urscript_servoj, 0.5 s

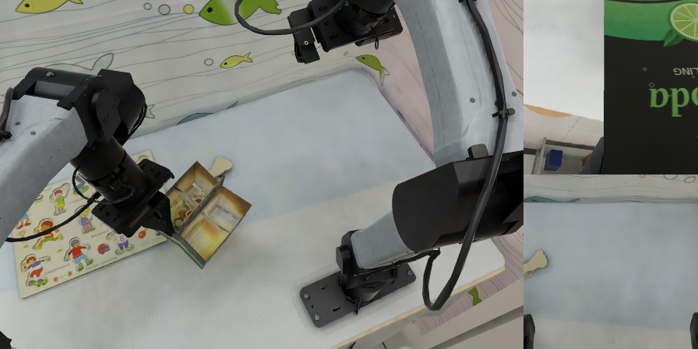R joints -13 77 98 -84 -6 -11, 273 -278 312, 47 -1 -88, -1 -100 1, 98. L joints -35 90 79 -86 22 -62, 160 37 174, -31 -25 -92, 49 -87 7, 2. Camera -120 11 709, 48 -22 -85, -41 -91 0
servoj([-0.2305, 1.3438, 1.7188, -1.4708, -0.0962, -0.2006]) # right
rq_move(0) # right
servoj([-0.6185, 1.5623, 1.3762, -1.5035, 0.3922, -1.0901]) # left
rq_move(250) # left

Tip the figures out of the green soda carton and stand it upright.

servoj([-0.3554, 1.6004, 1.1398, -1.3814, 0.8476, -0.5561]) # left
rq_move(255) # left
